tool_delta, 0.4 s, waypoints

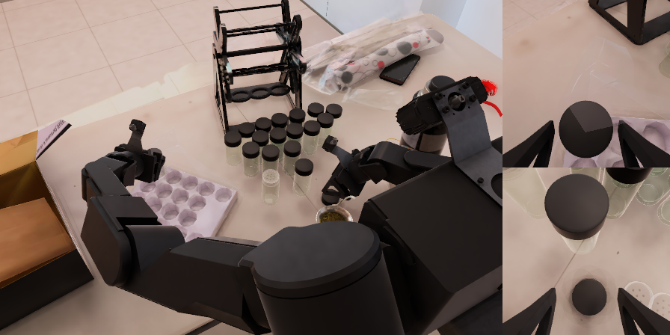R 191 828 661, -50 81 29, 51 0 86, 57. L -251 804 725, 26 57 78, 95 0 -33, 57. Camera 897, 0 76 65, 100 0 0

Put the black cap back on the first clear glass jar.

R487504510498499502501 L499501500500501499501
